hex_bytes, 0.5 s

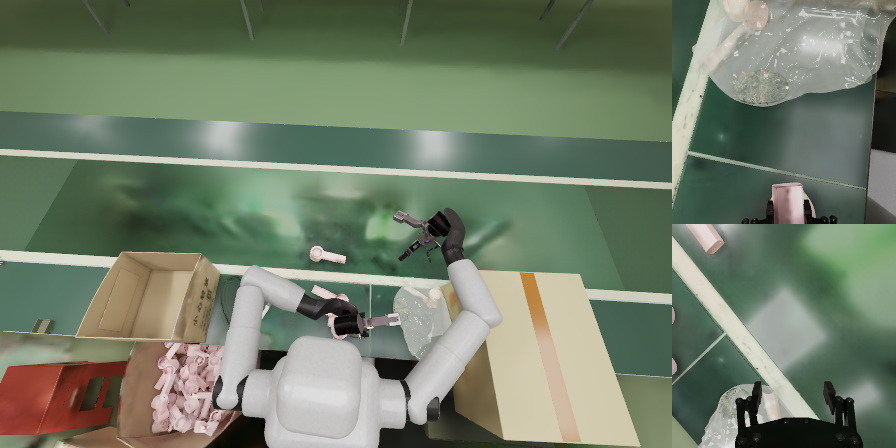R 297 1120 420, -28 96 -6, 67 24 70, 71. L 116 1178 138, 32 94 11, 14 7 -99, 33. Camera 1256, 0 90 45, 100 0 0

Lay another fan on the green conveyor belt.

8008008008008008000007FC58F5D181E95990DFFF
